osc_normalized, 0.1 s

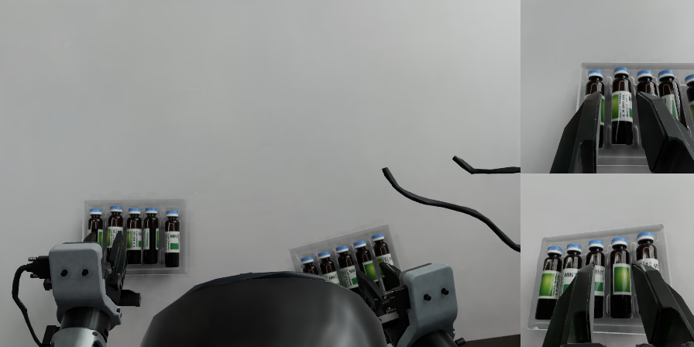R 108 -122 44, 72 31 -62, 17 -95 -27, 26. L 175 189 43, 81 -6 -58, -9 -100 -1, 25. Camera 118 11 723, 18 -1 -98, -8 -100 0

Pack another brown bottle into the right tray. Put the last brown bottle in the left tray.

[0.018, -0.012, 0.015, -0.003, 0.002, 0.004, 0.27, 0.014, 0.032, 0.016, -0.015, 0.037, -0.017, 0.29]
